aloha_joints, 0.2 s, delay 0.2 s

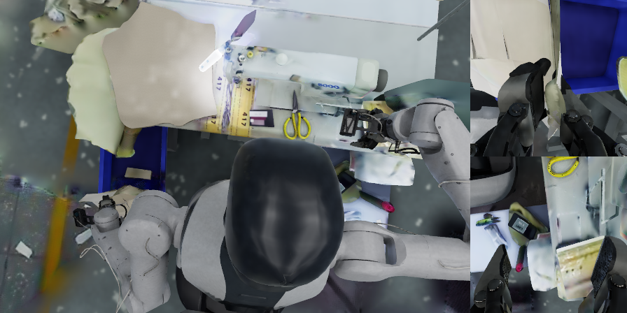R joints -104 13 119 -120 10 -48 67, 319 -267 567, 4 37 -93, 100 -9 0, 84. L joints -47 88 50 -88 1 19 -16, -30 581 169, 25 41 -88, 92 19 35, 1. Camera 121 60 1516, 7 2 -100, 14 -99 -1
[-0.816, 1.537, 0.866, -1.538, 0.016, 0.334, -0.281, 0.01, -1.821, 0.227, 2.075, -2.092, 0.178, -0.842, 1.176, 0.70]

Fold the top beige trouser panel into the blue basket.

[-0.848, 1.528, 0.869, -1.523, 0.013, 0.328, -0.274, 0.00, -1.813, 0.230, 2.064, -2.092, 0.177, -0.843, 1.171, 0.70]
